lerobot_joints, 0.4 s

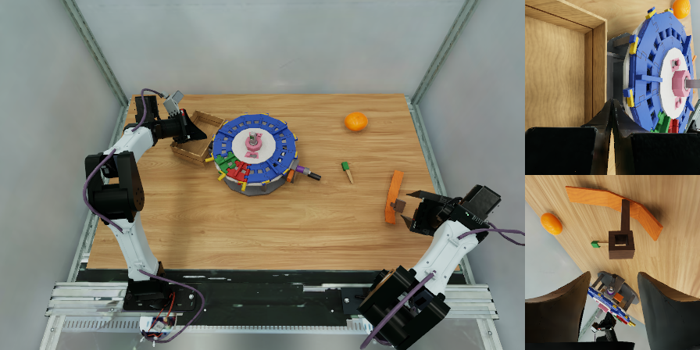R joints -47 58 43 -47 -26 65, 228 -389 138, 60 -1 -80, -77 24 -58, 57. L joints 5 117 85 -14 49 -12, 491 222 112, 53 -70 -48, -29 -68 68, 0. Camera -142 -3 941, 50 2 -86, 2 -100 -2
{"right_j1.pos": -47.2, "right_j2.pos": 57.6, "right_j3.pos": 42.9, "right_j4.pos": -46.8, "right_j5.pos": -26.4, "right_j6.pos": 65.0, "right_grip.pos": 65, "left_j1.pos": 5.3, "left_j2.pos": 116.8, "left_j3.pos": 84.8, "left_j4.pos": -13.8, "left_j5.pos": 48.9, "left_j6.pos": -11.7, "left_grip.pos": 0}

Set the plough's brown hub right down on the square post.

{"right_j1.pos": -47.0, "right_j2.pos": 57.5, "right_j3.pos": 37.4, "right_j4.pos": -40.0, "right_j5.pos": -26.3, "right_j6.pos": 66.9, "right_grip.pos": 65, "left_j1.pos": 5.3, "left_j2.pos": 116.8, "left_j3.pos": 84.8, "left_j4.pos": -13.8, "left_j5.pos": 48.9, "left_j6.pos": -11.7, "left_grip.pos": 0}
